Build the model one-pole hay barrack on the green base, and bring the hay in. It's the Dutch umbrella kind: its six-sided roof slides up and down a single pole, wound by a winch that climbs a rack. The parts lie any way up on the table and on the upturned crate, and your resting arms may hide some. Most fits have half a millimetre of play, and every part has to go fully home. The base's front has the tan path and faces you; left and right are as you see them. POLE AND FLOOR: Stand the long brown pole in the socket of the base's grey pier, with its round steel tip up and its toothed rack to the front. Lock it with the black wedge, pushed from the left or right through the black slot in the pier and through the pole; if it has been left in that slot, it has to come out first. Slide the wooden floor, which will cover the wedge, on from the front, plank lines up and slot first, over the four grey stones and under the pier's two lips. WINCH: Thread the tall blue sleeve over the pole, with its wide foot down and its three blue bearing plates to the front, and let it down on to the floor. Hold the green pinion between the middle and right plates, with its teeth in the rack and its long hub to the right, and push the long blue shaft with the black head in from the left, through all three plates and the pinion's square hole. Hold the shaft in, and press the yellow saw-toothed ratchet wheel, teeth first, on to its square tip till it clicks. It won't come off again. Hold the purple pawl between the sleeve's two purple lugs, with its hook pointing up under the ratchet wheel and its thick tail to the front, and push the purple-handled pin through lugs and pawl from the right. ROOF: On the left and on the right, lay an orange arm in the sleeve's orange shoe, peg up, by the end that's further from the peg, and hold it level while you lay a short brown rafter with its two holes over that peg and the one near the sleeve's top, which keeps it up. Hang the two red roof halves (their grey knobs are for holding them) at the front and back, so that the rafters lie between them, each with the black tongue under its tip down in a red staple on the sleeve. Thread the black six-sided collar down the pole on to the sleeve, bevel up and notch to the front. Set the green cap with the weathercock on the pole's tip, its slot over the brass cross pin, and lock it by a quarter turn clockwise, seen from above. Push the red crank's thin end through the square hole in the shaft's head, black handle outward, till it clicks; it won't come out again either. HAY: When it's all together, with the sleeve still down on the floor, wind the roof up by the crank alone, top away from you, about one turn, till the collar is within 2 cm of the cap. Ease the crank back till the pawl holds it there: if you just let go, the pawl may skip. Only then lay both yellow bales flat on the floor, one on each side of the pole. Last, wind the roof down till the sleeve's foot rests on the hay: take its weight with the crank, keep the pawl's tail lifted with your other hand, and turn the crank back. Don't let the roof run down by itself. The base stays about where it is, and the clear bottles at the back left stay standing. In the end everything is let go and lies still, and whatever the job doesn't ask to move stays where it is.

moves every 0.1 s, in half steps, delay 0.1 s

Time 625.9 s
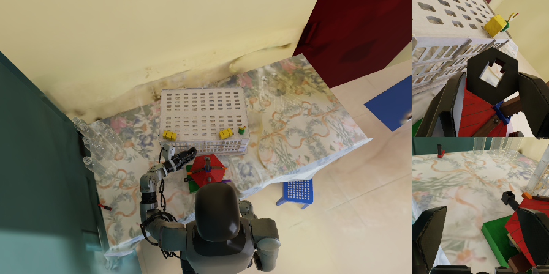C564 R496757303407524528526488596063e553740246 L486742347579519558555435447046e447736278

R494498494 L496500472507506490490
R494498494 L496500472507506490490
R494498494 L498498474509506492490
R492498493 L497498476508506494490
R494498494 L498502474506506494490
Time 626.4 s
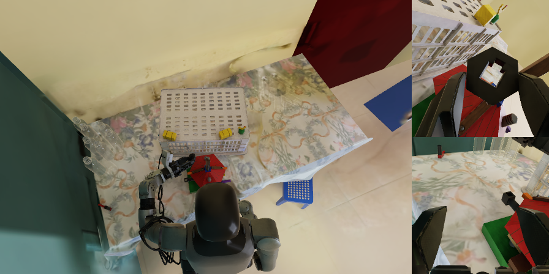C564 R496757303407524528526488596063e553740246 L485744341583514555548433443046e446738272

R495498494 L499506470504506493490
R495498496 L499506470506506494490
R495498496 L499506470506506494490
R495498496 L499506470506506494490
R495498496 L501508469504506495490
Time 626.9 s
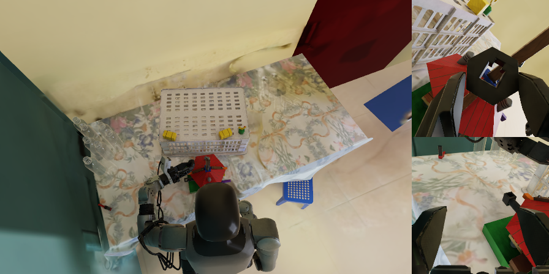C564 R496757303407524528526488596063e553740246 L484747334585509552543432441046e446739267

R495498496 L503506471504506495490
R495498496 L503508471506506495490
R495498496 L503510470506506495490
R497500497 L504510468503506497490
L504508468503508497490
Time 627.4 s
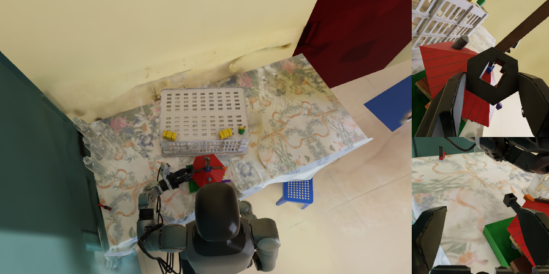C564 R495757303407524527525488596063e553740246 L484750328587507549540431439046e446739262

L504510468504508495490
L502512467504506495490
L502514467503504497490
L503512470501504496490
L505508470503506497490
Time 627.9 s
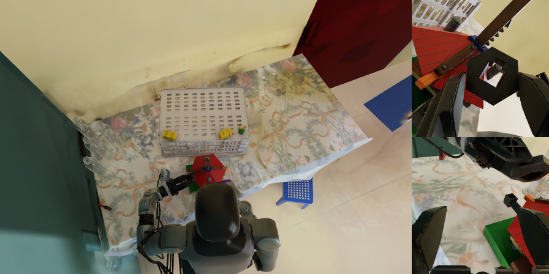C564 R495757303407523527525488596063e553740246 L484753322589505546536431437046e446739257

L508508469504506495490
L506510466503506497490
L506510466503506497490
L506508468501506496490
L507506471501506496490
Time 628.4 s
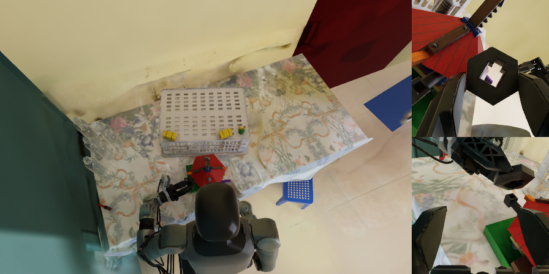C564 R495757303407523527525489596063e553740246 L485756316590503543533431436046e447739253

L506506473501504496490
L506506475
L505504476503504497490
L506504481
L506504481
